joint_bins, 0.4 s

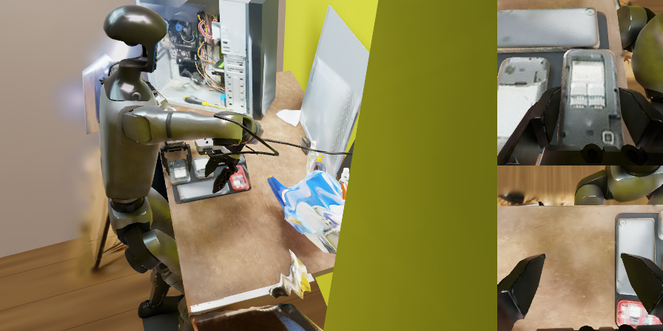R joints -101 -55 113 0 27 -46 80, 149 -131 109, -58 -10 -81, 3 99 -15, 80. L joints -9 73 -48 -36 -13 13 -31, 96 56 16, -7 -72 -69, -99 11 -1, 57. Camera -72 -1047 917, 26 73 -63, 94 -34 -1

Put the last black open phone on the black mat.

128 128 128 128 128 128 128 254 128 128 127 129 129 127 127 214
